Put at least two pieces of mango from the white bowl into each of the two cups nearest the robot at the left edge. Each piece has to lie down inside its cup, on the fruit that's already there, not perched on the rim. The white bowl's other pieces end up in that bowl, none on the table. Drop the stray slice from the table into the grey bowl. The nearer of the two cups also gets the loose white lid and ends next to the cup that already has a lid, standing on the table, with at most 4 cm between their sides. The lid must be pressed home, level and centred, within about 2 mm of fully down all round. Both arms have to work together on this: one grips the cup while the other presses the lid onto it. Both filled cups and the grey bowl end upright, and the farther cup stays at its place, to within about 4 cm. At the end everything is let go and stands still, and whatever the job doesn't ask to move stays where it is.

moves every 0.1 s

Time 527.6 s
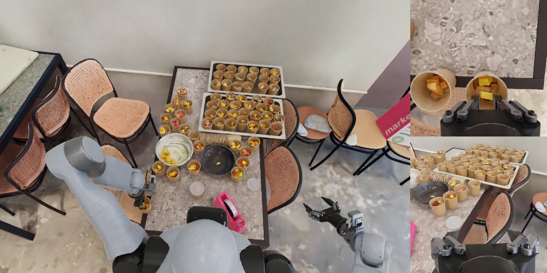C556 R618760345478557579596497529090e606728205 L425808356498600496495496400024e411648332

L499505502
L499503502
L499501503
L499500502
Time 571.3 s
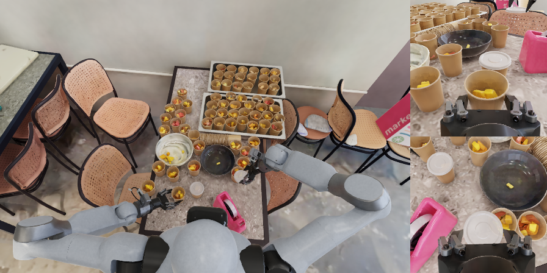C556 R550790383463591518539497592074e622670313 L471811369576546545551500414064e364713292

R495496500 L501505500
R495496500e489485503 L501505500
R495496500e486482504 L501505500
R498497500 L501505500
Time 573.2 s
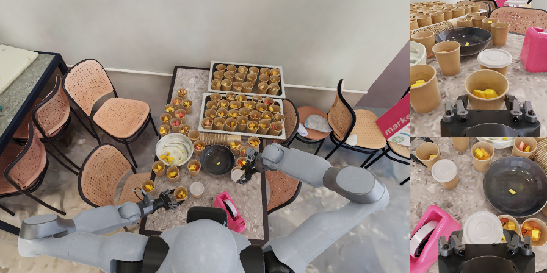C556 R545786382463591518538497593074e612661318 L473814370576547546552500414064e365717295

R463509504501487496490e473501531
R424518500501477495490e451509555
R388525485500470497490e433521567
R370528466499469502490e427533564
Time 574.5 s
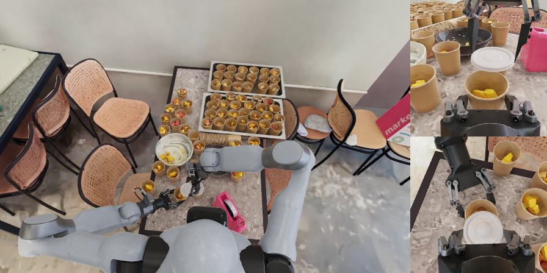C556 R482800368458591496483497599074e578675350 L473814370576547546552500414064e365717295

R488505496
R490505497
R491504498
R492503498
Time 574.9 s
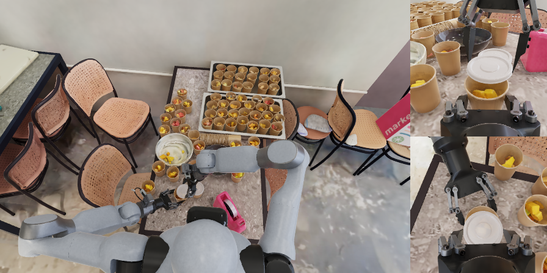C556 R478801367458591496483497599074e574677352 L473814370576547546552500414064e365717295

R493503498
R493503498
R493503498
R495503498
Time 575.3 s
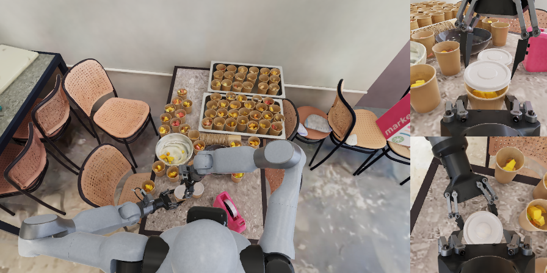C556 R475802367458591496483497599074e572678352 L473814370576547546552500414064e365717295

R497504499
R498504499
R498504499
R499505500
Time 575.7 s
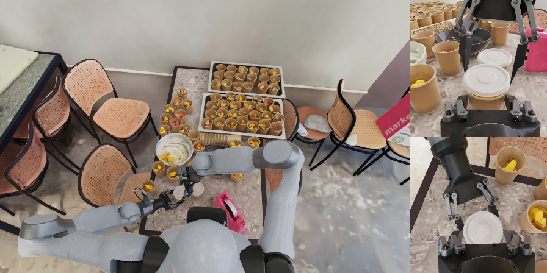C556 R474804366458591496483497599074e572679353 L473814370576547546552500414064e365717295

R499505500
R499504500
R500504499e501507502
R500505500e502508502
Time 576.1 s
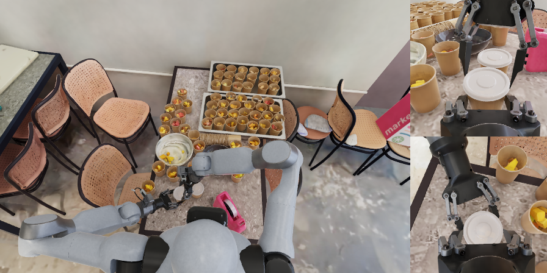C556 R474805366458591496483497599074e571681354 L473814370576547546552500414064e365717295

R501505500
R500505500
R500505500
R500505500
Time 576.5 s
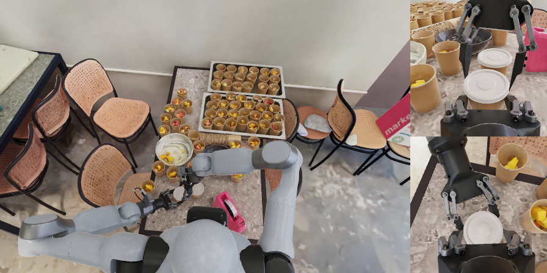C556 R474806366458591496483497599074e572682354 L473814370576547546552500414064e365717295

R500505500
R501505500
R501504500
R501504500
R501504500
R501504500
R501504500
R501504500
R501504500500500499516 L500500500500501500527
R501504500500500499516 L500500500500501500527
R501503500500500499512 L500499502500500500520
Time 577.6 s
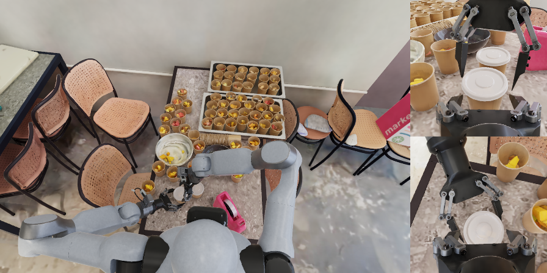C556 R474808366459591496484497599087e571683354 L473815369576547545551499414087e365717295

L500498503501500500505
L501497503
L500497503
L500498502
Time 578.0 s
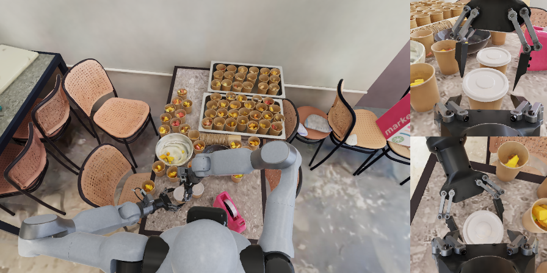C556 R474808366459591496484497599089e572682354 L473814370576547545551500414089e365715294

R504479501 L490485494
R507458501 L480472486
R516449506 L476465482
R525455506 L479463481
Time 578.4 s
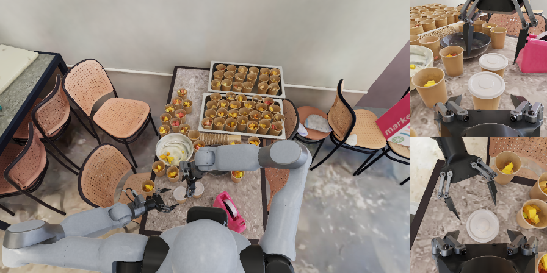C556 R477795367459591495483497599089e576674350 L465806366576547545551500414089e363706286

R531458507 L478464482
R531458506 L478464482
R518474504e512476482 L488478489
R505492502e500487492 L498492497
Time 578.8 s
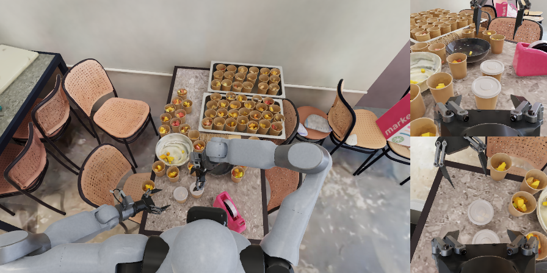C556 R489780369459591496484497599089e585663341 L456794360576547545552500414089e364691274

R501501498 L503498498
L502499499
R499499498 L502499499
R499499498 L502499499
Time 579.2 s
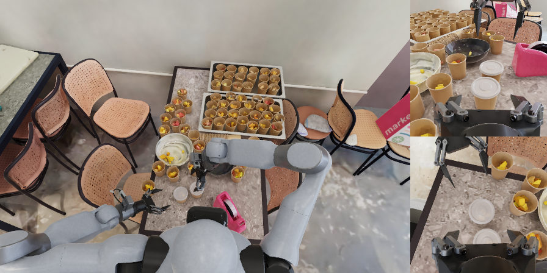C556 R489781369459591496484497599089e585663341 L457793360576547545551500414089e364691274

L502499499
hold
hold
hold
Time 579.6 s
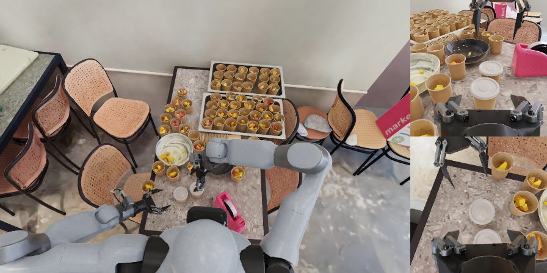C556 R489781369459591496484497599089e585663341 L457793360576547545551500414089e364691274

hold
hold
hold
hold
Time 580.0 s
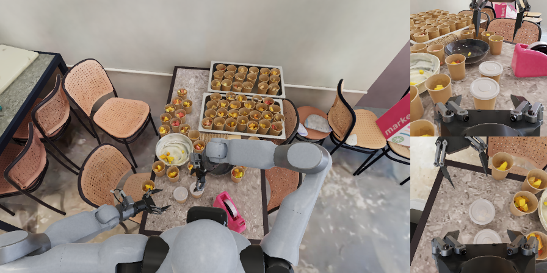C556 R489781369459591496484497599089e585663341 L457793360576547545551500414089e364691274

hold
hold
hold
hold
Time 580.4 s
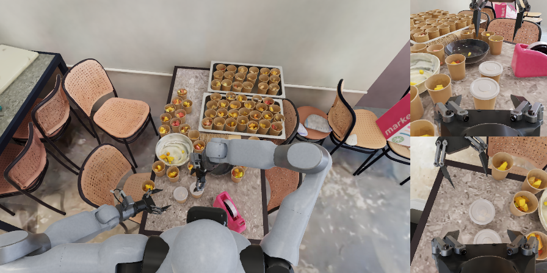C556 R489781369459591496484497599089e585663341 L457793360576547545551500414089e364691274

hold
hold
hold
hold
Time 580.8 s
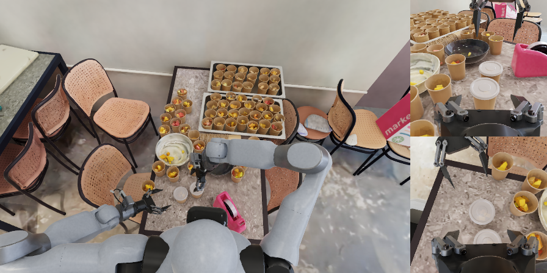C556 R489781369459591496484497599089e585663341 L457793360576547545551500414089e364691274

done
